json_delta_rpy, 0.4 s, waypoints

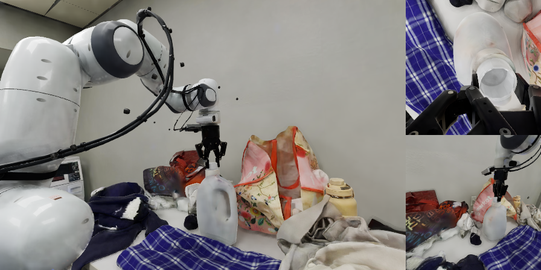R 617 64 293, -3 -1 -100, 90 -44 -2, 46. Camera -80 -424 445, 80 60 -3, 60 -80 -6

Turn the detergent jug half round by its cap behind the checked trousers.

{"arm": {"position": {"x": 4.6, "y": 5.1, "z": -3.7}, "rotation": {"roll": 0.9, "pitch": -1.8, "yaw": -0.8}, "grip": 0.14}}
